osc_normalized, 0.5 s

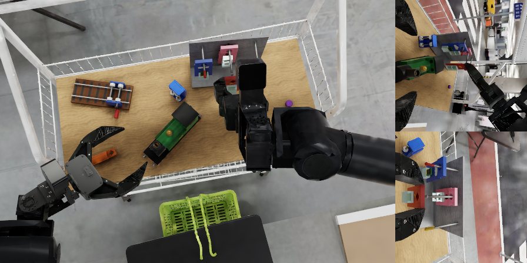R 485 -179 189, 73 -10 -68, -13 -99 0, 40. L 398 53 171, 38 -89 -25, -92 -39 0, 94. Camera 205 -27 979, 23 -6 -97, -24 -97 0

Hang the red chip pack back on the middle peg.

[0.123, -0.021, -0.007, 0.000, 0.000, 0.000, 1.00, 0.000, 0.000, 0.000, 0.000, 0.000, 0.000, -1.00]
